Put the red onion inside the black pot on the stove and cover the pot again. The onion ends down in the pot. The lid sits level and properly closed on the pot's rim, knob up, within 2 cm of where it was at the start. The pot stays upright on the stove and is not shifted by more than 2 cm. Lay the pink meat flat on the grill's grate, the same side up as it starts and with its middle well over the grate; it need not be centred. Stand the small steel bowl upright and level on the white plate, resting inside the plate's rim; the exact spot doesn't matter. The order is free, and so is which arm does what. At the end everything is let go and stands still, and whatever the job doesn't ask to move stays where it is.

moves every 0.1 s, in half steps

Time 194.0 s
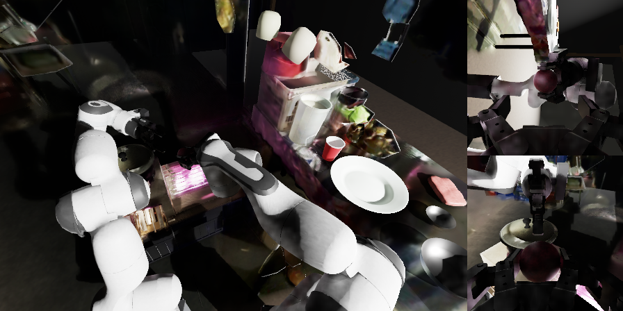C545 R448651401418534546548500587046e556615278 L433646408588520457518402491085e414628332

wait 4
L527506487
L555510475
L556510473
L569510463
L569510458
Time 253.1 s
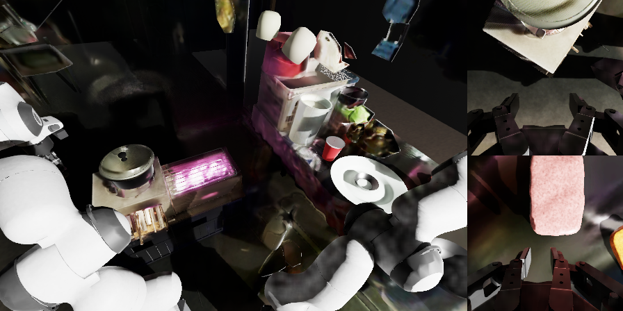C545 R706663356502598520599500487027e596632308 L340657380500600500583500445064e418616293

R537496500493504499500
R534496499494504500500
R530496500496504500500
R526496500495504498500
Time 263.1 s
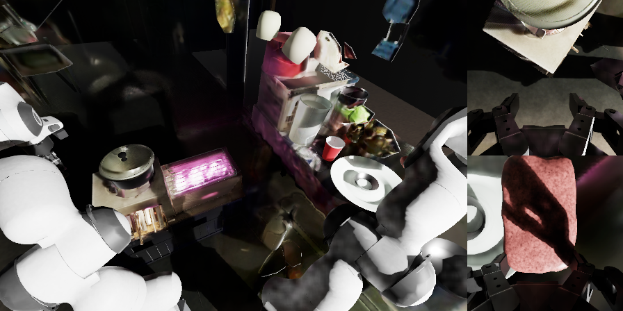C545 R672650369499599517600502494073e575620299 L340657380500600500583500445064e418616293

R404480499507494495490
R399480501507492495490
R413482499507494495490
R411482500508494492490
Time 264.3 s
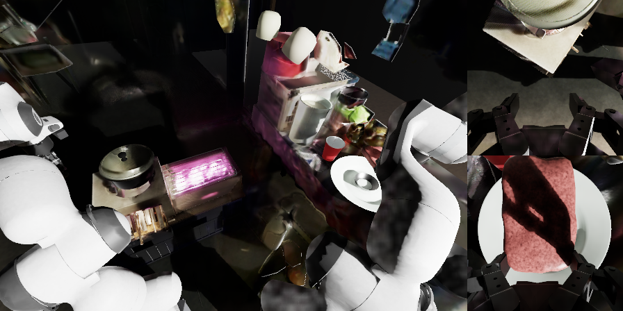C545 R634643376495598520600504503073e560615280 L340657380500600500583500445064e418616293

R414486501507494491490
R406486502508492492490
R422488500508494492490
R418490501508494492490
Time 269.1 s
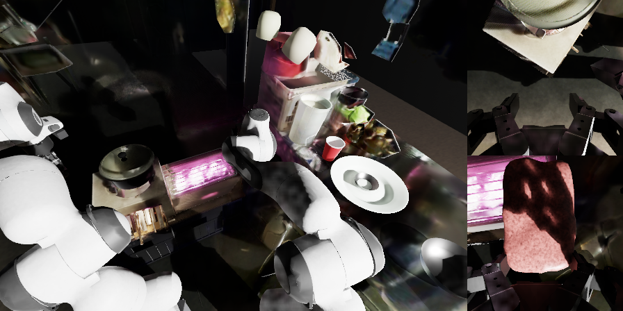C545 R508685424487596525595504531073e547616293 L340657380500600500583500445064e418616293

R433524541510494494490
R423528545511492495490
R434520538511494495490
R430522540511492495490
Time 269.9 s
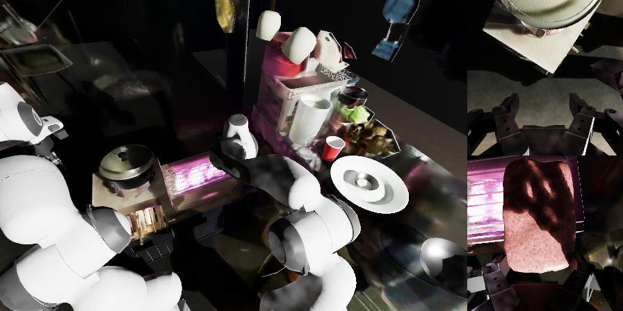C545 R490698434487596526594504534073e545620309 L340657380500600500583500445064e418616293

R422522541512492497490
R413524545514492496490
R423518538512492497490
R419522540512490497490
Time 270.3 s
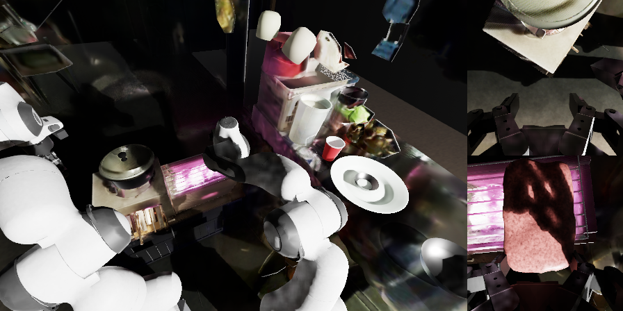C545 R482705439487596526593503535073e543624318 L340657380500600500583500445064e418616293

R417522541512490497490
R411526546512490497490
R422516537512492497490
R426526535513492499490
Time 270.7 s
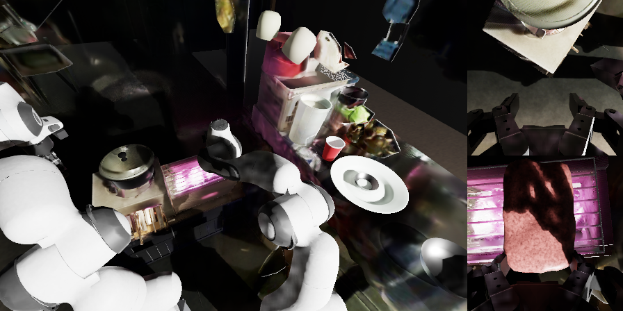C545 R473711443486596526593503537073e541630326 L340657380500600500583500445064e418616293

R430536535514492498490
R441532531514492496490
R449542523512492497490
R454546519512492497490
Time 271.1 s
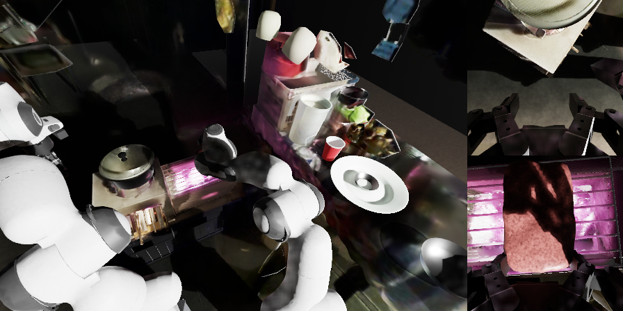C545 R468719446486596526593503538073e539634332 L340657380500600500583500445064e418616293

R463546515514492496490
R470544510514492496490
R472522505514492498490
R475514502513494499490
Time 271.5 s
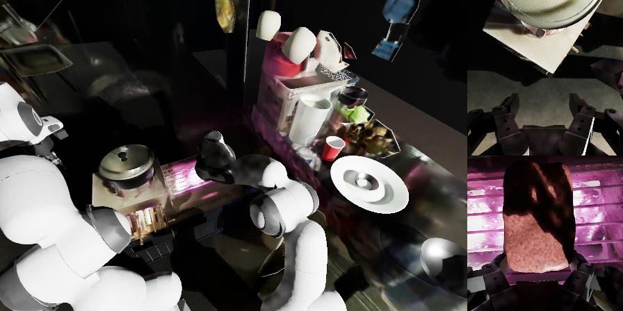C545 R466731448486595526592503538073e537639336 L340657380500600500583500445064e418616293

R476510499512494497490
R477508497514494496490
R477502497514492496490
R476500495514492496490
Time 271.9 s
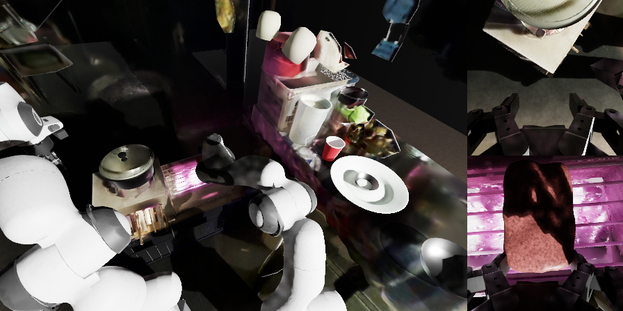C545 R466735449486595526593503538072e536640338 L340657380500600500583500445064e418616293

R478498494512492497490
R478498494512492497490
R480498493512492497490
R478498494514492496490
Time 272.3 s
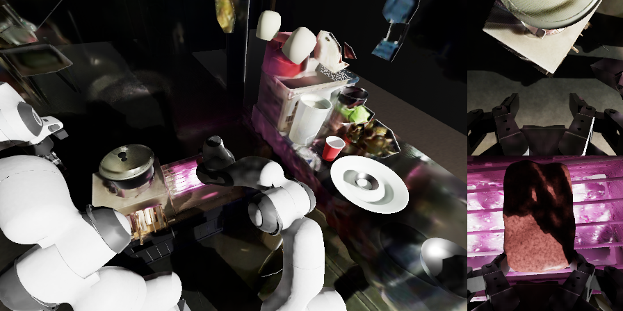C545 R466738449486596526593504538072e536641339 L340657380500600500583500445064e418616293

R477498492514492496490
R479498491512492497490
R479496491512492497490
R479494491512492497490
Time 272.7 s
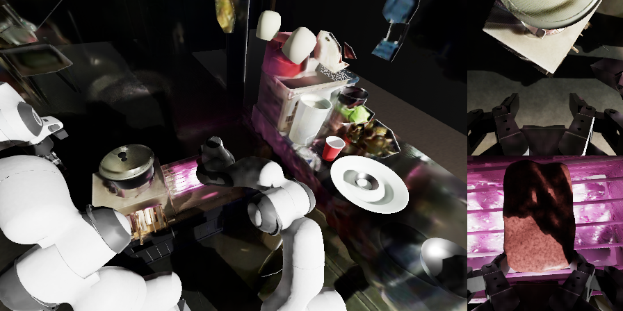C545 R466738449486595527593503538072e536642339 L340657380500600500583500445064e418616293

R479494491512492497490
R479494491512492497490
R479494491512492497490
R480494489508492499490
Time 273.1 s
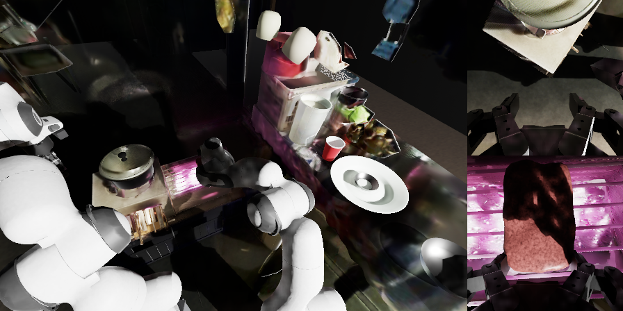C545 R465738450486595530592501539072e535642339 L340657380500600500583500445064e418616293

R484494487504494500490
R488492486
R489492485
R495494487
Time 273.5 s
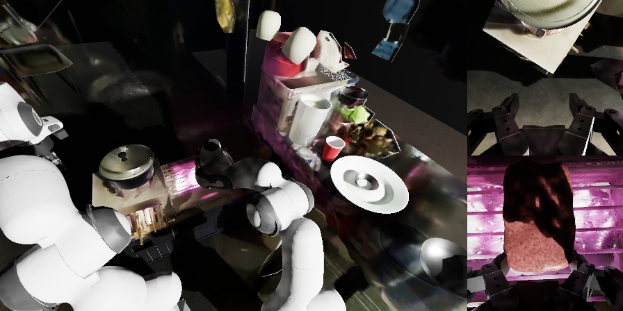C545 R463738449485594531591501541072e535641338 L340657380500600500583500445064e418616293

R498494490
R505494496
R508494499
R510494502
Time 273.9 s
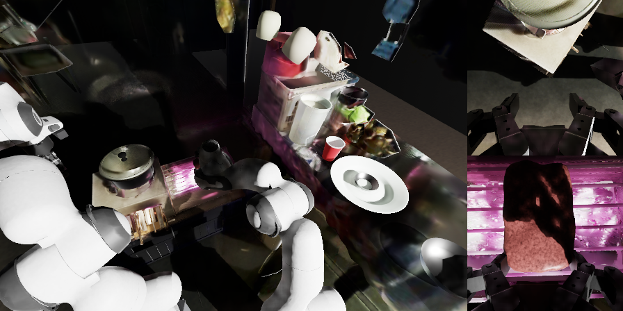C545 R462738448485594531591501542072e535641338 L340657380500600500583500445064e418616293

R509494505
R507494506
R507494506
R504496505
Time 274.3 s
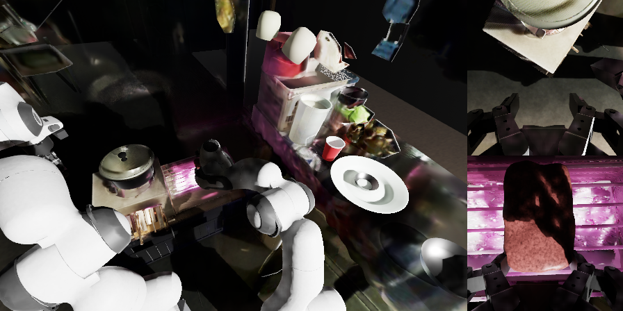C545 R463738448486594531591500541072e535640338 L340657380500600500583500445064e418616293

R502496504
hold
hold
hold
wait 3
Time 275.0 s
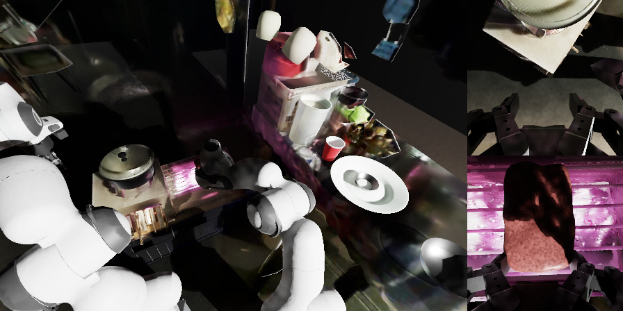C545 R464737448486594531591500541072e535640337 L340657380500600500583500445064e418616293

R497500499500500500514
R497500499500500500513
R497500499500500500513
R497500499500500500506
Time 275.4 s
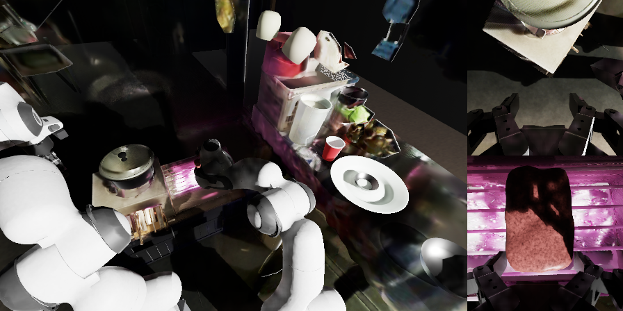C545 R464737448485594531591500541085e535640337 L340657380500600500583500445064e418616293

R498504501
R499508498
R499510498
R499510498
R500510500
R500510500
R500508500
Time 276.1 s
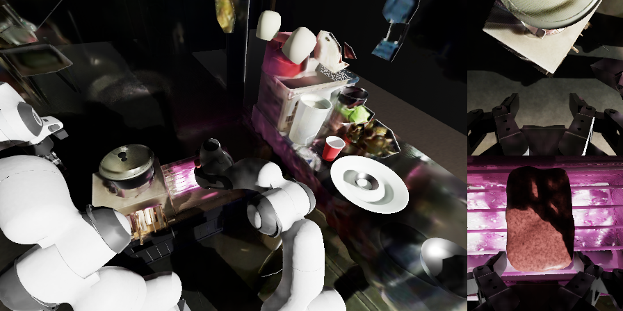C545 R463737448486594531591500541085e535640337 L340657380500600500583500445064e418616293

R505492487
R511476474
R519446457
R525418444
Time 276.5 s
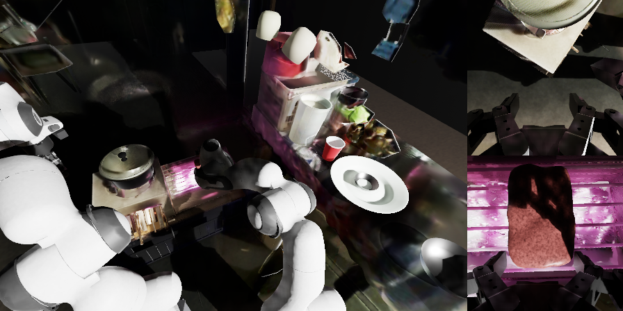C545 R464735447485594531591500541085e536638335 L340657380500600500583500445064e418616293

R532388435
R538368430
R539370432
R539378436
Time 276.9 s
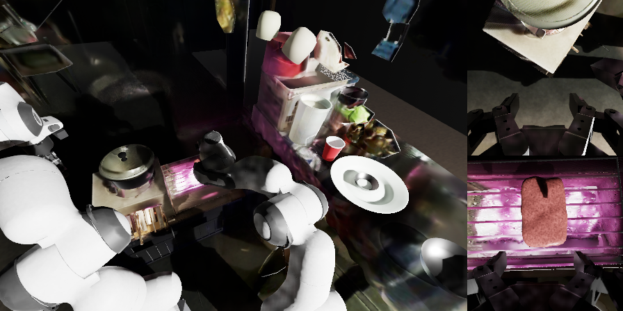C545 R466717440485594532591501541085e538630326 L340657380500600500583500445064e418616293

R533420449
R526460463
R520490474
R515506483
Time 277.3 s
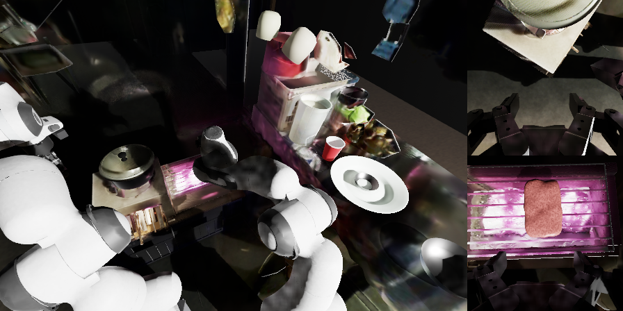C545 R468710436486594532591500541085e540625319 L340657380500600500583500445064e418616293

R512506486
R510498492
R505492496
R501488497
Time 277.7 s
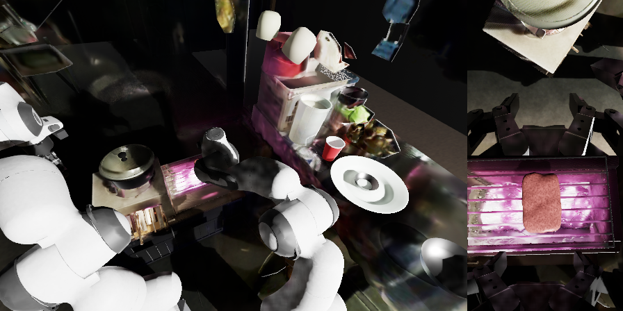C545 R470711435486594530591500541085e540625318 L340657380500600500583500445064e418616293

R499492498
R497496499
hold
R497502503
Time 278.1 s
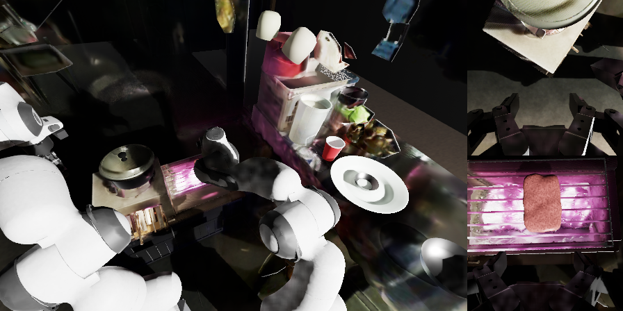C545 R470709434486594531591500541085e541624317 L340657380500600500583500445064e418616293

R498504505
R498502505
R500502504
R500502504
R500502504
R499502503
R497502503
R497502503
R497502503
R497502503
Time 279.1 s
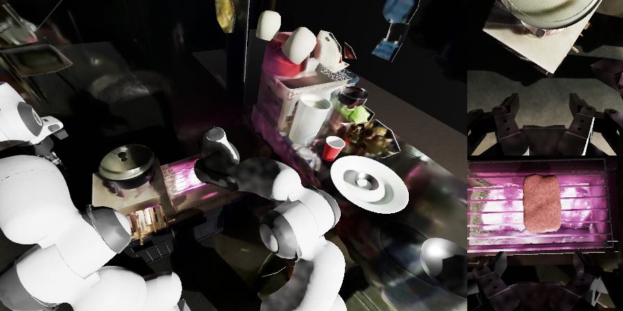C545 R470710434486594531591500541085e541624317 L340657380500600500583500445064e418616293

hold
hold
hold
hold
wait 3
